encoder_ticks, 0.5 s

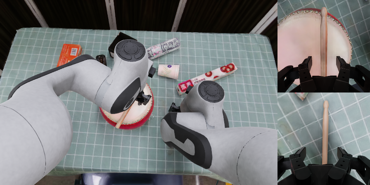R joints 15 2 -7 -156 3 158 -15, 400 -193 68, 0 1 -100, -41 -91 -1, 67. L joints -5 2 -23 -135 1 137 -49, 441 19 164, -2 0 -100, -41 -91 0, 53. Camera 207 -16 859, 35 2 -94, 7 -100 1
2220,2075,1968,276,2083,3846,1873,67,1992,2076,1791,508,2061,3601,1489,53

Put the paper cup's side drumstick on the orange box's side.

2205,1949,1970,263,2029,3736,1920,85,1993,2074,1792,487,2065,3633,1486,53
